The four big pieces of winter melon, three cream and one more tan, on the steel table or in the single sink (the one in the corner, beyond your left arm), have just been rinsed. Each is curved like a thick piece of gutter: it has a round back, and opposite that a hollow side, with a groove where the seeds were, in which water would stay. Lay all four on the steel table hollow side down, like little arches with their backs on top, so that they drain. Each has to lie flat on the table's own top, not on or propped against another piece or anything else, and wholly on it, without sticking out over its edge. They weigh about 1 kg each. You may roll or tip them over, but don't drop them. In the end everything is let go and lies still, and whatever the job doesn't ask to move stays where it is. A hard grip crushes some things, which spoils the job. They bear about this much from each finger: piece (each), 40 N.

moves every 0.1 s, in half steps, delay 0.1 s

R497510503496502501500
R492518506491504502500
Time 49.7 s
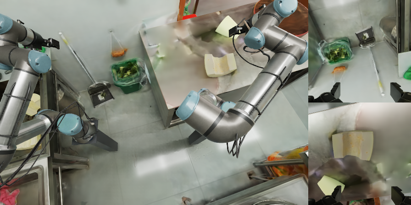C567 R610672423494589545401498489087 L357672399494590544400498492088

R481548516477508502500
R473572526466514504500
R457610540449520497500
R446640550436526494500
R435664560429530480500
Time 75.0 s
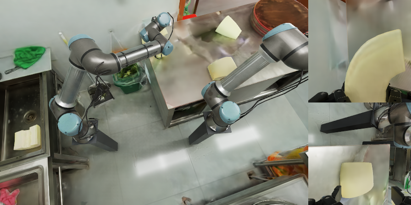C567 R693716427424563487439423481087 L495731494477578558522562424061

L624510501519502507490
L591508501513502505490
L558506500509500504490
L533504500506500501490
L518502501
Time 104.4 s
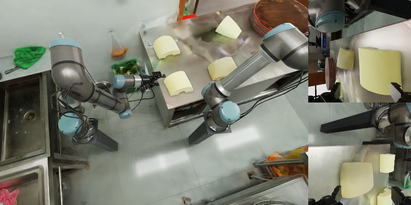C567 R693716427424563487439423481087 L511733387582547532456588483087

L499492498
hold
hold
hold
hold
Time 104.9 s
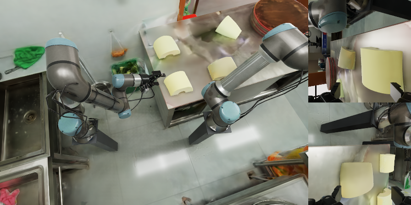C567 R693716427424563487439423481087 L511731387582547532456588484087

hold
hold
hold
hold
hold
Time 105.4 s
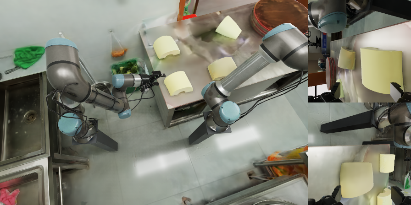C567 R693716427424563487439423481087 L511731387582547532456588484087

hold
hold
hold
hold
hold
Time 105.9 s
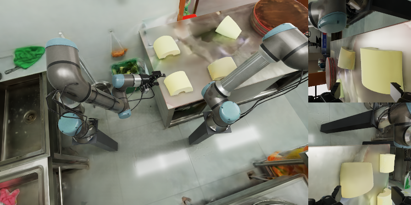C567 R693716427424563487439423481087 L511731387582547532456588484087

done
